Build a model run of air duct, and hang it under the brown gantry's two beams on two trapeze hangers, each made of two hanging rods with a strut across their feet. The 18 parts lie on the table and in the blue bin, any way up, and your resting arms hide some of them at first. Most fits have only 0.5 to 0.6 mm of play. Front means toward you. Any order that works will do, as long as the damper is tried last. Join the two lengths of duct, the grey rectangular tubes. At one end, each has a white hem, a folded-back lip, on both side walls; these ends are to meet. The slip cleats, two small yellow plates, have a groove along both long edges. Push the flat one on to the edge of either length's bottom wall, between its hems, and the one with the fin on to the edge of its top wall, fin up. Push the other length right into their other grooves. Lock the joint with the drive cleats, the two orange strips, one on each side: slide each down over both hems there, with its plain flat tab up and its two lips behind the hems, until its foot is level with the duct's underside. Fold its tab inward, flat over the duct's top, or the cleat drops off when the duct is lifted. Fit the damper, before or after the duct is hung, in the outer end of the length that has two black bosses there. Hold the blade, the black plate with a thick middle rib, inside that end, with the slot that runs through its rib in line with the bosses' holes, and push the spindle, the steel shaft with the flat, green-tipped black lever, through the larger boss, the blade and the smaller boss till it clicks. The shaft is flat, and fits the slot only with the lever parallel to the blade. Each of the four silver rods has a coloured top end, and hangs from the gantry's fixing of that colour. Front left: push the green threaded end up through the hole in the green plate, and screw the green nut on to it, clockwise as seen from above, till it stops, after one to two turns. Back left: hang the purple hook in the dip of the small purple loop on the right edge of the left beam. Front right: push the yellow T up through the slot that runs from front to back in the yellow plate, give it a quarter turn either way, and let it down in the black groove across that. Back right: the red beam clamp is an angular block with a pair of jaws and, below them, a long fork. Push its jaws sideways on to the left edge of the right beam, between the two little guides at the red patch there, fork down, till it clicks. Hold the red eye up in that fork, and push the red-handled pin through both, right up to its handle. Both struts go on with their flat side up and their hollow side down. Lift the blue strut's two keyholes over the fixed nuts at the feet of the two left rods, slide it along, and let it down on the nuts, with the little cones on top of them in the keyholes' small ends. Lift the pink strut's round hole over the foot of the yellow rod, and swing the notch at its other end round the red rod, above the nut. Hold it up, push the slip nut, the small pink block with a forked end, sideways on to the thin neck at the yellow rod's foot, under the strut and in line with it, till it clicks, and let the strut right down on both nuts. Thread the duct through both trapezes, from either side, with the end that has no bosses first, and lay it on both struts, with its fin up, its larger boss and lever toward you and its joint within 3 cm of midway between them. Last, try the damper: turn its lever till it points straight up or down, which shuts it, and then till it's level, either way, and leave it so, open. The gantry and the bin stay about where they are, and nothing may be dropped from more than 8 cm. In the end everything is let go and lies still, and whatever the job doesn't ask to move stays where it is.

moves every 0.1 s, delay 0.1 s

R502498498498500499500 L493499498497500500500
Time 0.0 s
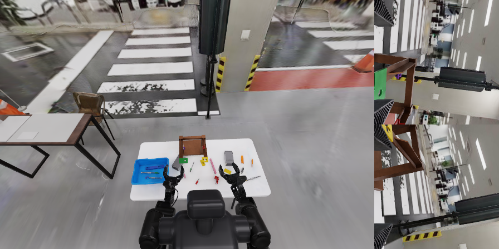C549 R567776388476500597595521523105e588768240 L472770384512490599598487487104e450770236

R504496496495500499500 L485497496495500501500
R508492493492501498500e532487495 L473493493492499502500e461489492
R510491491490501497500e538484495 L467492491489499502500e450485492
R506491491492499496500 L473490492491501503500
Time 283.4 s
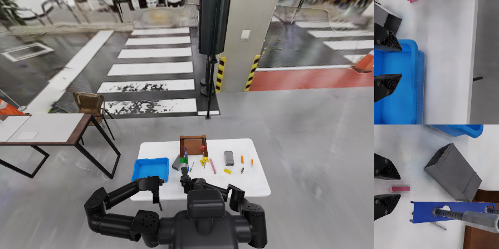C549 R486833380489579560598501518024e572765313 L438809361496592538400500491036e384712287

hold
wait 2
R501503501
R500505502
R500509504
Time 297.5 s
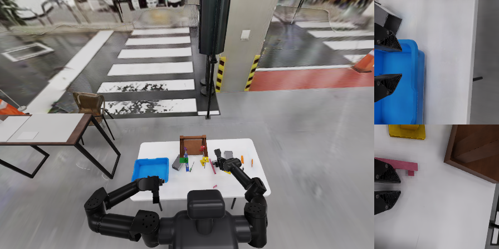C549 R557844419486585551596499528012e598753320 L438809361496592538400500491036e384712287

R492500487
R492500487
R492500486
R493500486
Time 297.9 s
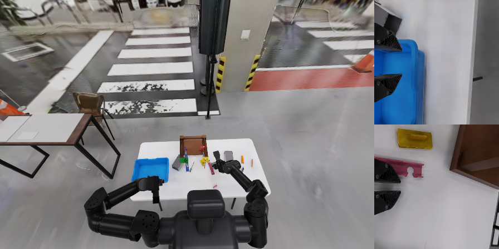C549 R553843414486585551596499528012e600755316 L438809361496592538400500491036e384712287

R493501486
R492501486
R492500486
R492500486
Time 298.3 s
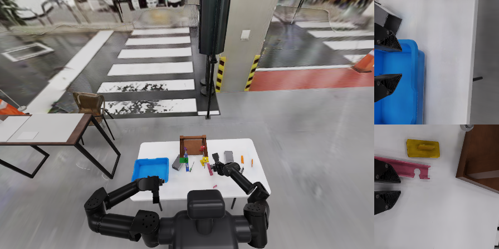C549 R551844409486585551596500528012e601756313 L438809361496592538400500491036e384712287

R493500486
R493501486
R493500487
R493500486
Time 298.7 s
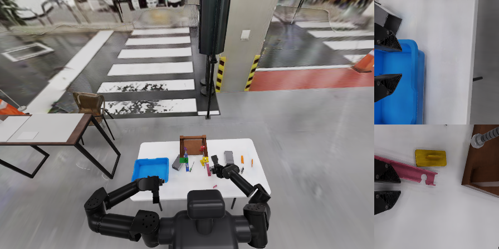C549 R548844404486585551596499528012e602758310 L438809361496592538400500491036e384712287

R492500486e500507489
R492500486e499507489
R491500487
R492500487
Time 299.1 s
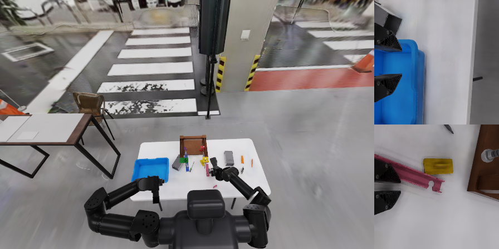C549 R545844399486585551596499528012e603760306 L438809361496592538400500491036e384712287

R493496488
R494493490
R497485495
R499479497
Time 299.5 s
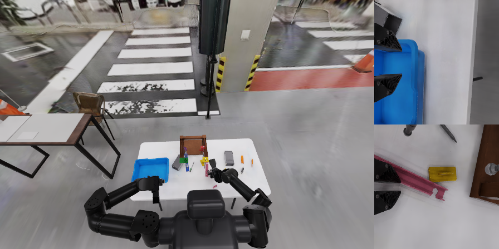C549 R543842395485585551596500528012e603761305 L438809361496592538400500491036e384712287

R501477501
R500480502
R500488501
R500495501
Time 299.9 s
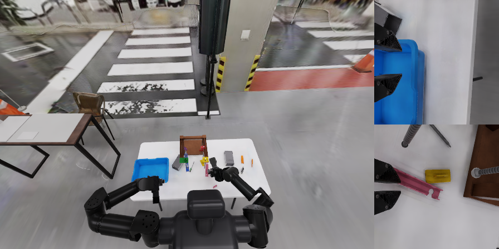C549 R543834395485585551596500528012e605760305 L438809361496592538400500491036e384712287

hold
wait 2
R502492498500501501500 L507500501501501500508
R503485496 L514501502501501500508
R505475494500501502500 L525504502501503500506
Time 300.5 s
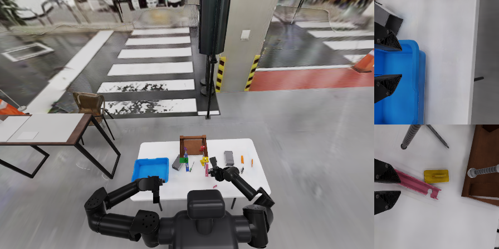C549 R544832395485585551596500527012e606759304 L439809361496592539400500491040e385712288

R507468491500501504500 L532505503501503500500
R508470494501502503500 L529505502
R510472492501502503500 L529504502501503499500
R509471488501502504500 L532505502501503499500
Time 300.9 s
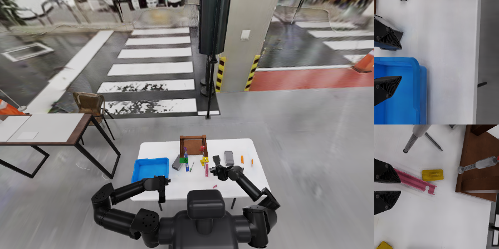C549 R546821392483584551597505525012e612757301 L450810363497591541400500494043e388716295

R514468490502502503500 L534505503501503500500
R514469489502502503500 L534506503501503500500
R517470489502502502500 L534506504502503500500
R518471488502502502500 L533506504502503500500
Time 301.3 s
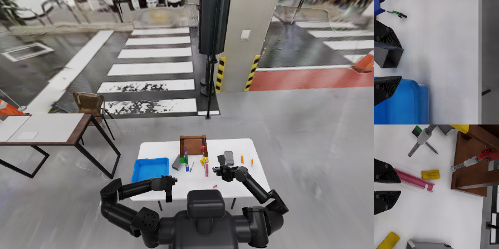C549 R553807386480582553597509522012e621752295 L465812365499590543400500498043e394722305

R520473487502502502500 L533506503501503500500e518520517
R523476486503502502500e520485476 L533506504501503500500e520521516
R523479485503502501500e520484475 L534505505501502499500
R525485482503501500500 L534505505502502500500
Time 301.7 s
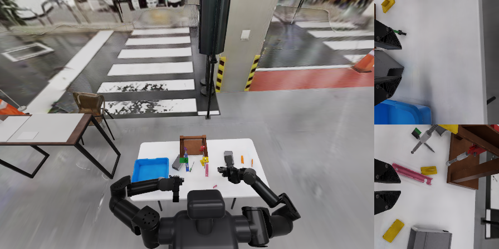C549 R560798382479580556597511520012e628746288 L477814367501590544400500502043e400727312

R528489481503500499500 L535505506502503500500
R528494481503500499500 L533505504501503500500
R526503480503499498500 L532505505502502500500
R525513477503498496500 L534506505502503500500
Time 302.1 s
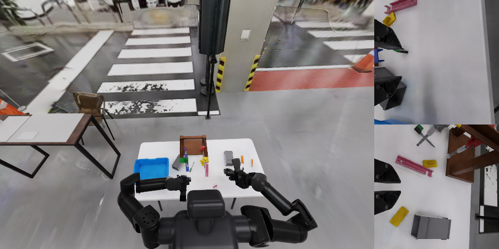C549 R571793376480577561597510520012e637736276 L491815369503588547400500506043e410733319

R522516477503498496500 L532507503
R515519481502498497500 L526505504501502500500
R510519486501498498500 L522504503
R507518489500498499500 L517504502501501500500
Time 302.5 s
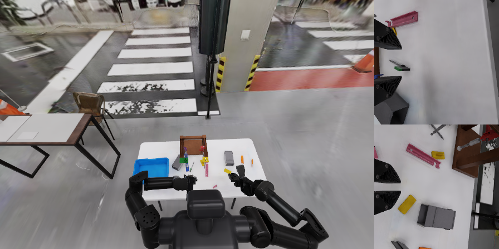C549 R579801368482575564597503524012e639730264 L504817371505587548400501509043e419737324

R506514492501499499500 L514503502
R506512493501499499500 L511503501501501501500
R503508494 L508502501e507507500
R503507497 L506502500e505506499
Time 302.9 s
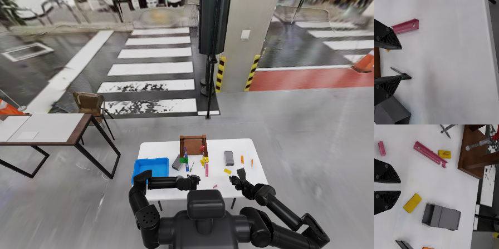C549 R581805366481574564596502527012e639731260 L508818372505587550401500511043e424738326

R502507498500500499500 L506502501
R502509496 L508501501
R502508497500499499500 L507501502500501500500
R502508497 L507501501
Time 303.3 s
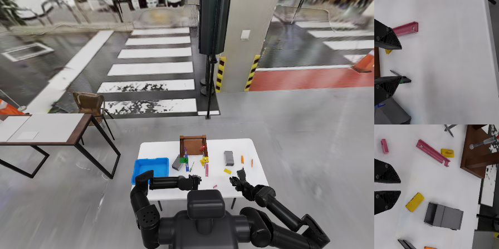C549 R582807365482574564596500527012e639731260 L511818372505587549401500511043e426740326

R501506497 L505500501
R500503498 L503500500
hold
hold
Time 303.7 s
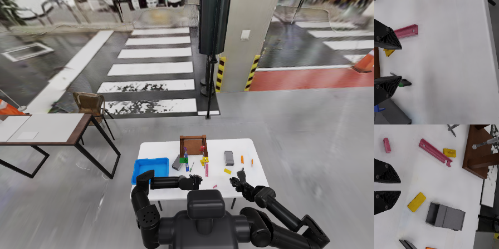C549 R582808364482574564596500528012e639731259 L512818372505587549401500512043e428740327

hold
L505503504
L509507507
L518513511
L524517515
L516513510
